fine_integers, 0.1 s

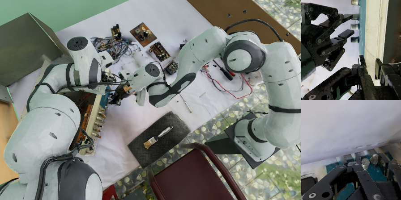R 538 153 44, 20 64 -74, -77 57 29, 34. L 600 146 140, 0 1 -100, 68 73 0, 18. Camera 177 127 972, 26 -16 -95, -53 -85 0
53848,15296,4368,-10233,23409,7491,3376,59969,14637,13971,-11421,-29191,-84,1849

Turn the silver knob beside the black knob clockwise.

53583,15742,4537,-10251,23417,7534,3375,59953,14443,13772,-11438,-29193,-13,45
